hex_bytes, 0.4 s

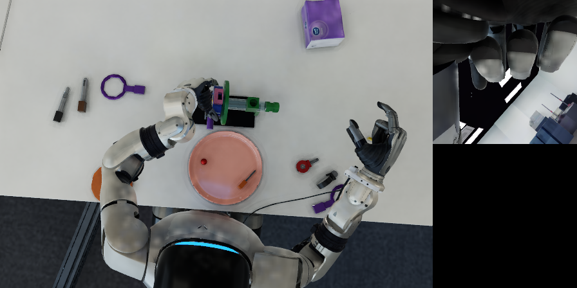R 287 631 132, -45 20 87, -70 53 -48, 47, tips -16 -67 127, -16 -128 125, -1 -82 78, 13 -84 74, 29 -88 66. L -9 813 199, 63 71 -31, 2 38 92, 72, tips 13 44 135, 11 137 134, 20 80 83, 32 82 74, 44 86 63. Camera 899, 0 99 12, 100 0 0

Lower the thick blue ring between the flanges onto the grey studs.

8008008008008008006FD8008008008008008008008008008008008008008008008007FB800800800800A5E800800800800800800800800800800800800800800800
